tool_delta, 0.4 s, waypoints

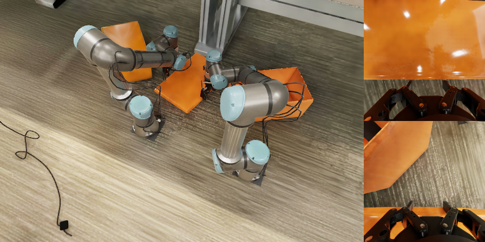R 156 1207 930, 0 100 -1, -64 -1 -77, 88. L -64 1204 1114, -1 100 0, -64 0 -77, 87. Camera 1298, 0 85 53, 100 0 0

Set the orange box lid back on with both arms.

R512493389501498500500 L515492392500501500500
